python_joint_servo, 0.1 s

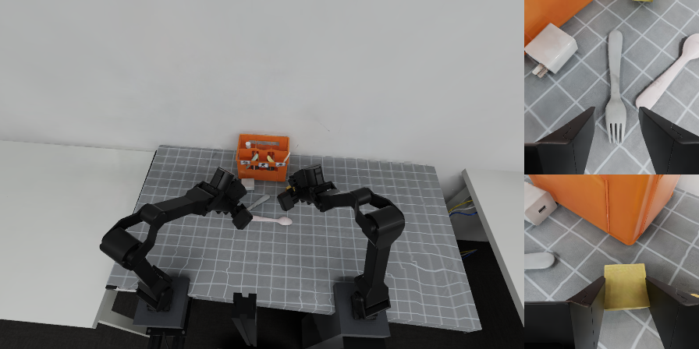R joints 23 112 51 15 -9 -9, 409 -104 38, 57 41 -71, 58 -81 0, 29. L joints -29 93 49 -12 12 16, 313 85 66, 36 -44 -82, -76 -65 1, 37. Camera -162 3 959, 57 1 -82, 4 -100 2
right.servo_j([0.396, 1.958, 0.883, 0.270, -0.160, -0.163])
right.gripper.move(0.029)
left.servo_j([-0.514, 1.630, 0.849, -0.212, 0.205, 0.284])
left.gripper.move(0.037)

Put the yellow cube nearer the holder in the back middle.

right.servo_j([0.397, 1.831, 0.945, 0.082, -0.158, -0.161])
right.gripper.move(0.024)
